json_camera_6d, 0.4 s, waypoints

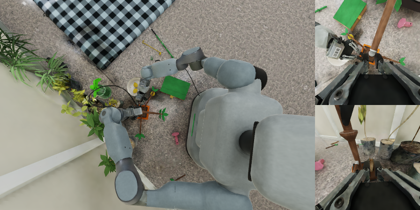R -150 45 1113, -27 92 29, -96 -29 4, 10. L -117 46 1017, 41 -4 91, 23 97 -6, 14. Camera 1251, -1 -6 -100
{"right": {"position": [-0.150, 0.045, 1.113], "rotation": [-0.126, 0.268, -0.955, -0.955, -0.293, 0.044], "gripper": 0.010}, "left": {"position": [-0.117, 0.046, 1.017], "rotation": [0.885, -0.232, -0.404, 0.228, 0.972, -0.058], "gripper": 0.014}}

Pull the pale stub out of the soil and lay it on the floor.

{"right": {"position": [-0.153, 0.046, 1.076], "rotation": [-0.104, 0.255, -0.961, -0.958, -0.286, 0.027], "gripper": 0.000}, "left": {"position": [-0.118, 0.048, 1.020], "rotation": [0.887, -0.235, -0.398, 0.229, 0.971, -0.063], "gripper": 0.000}}
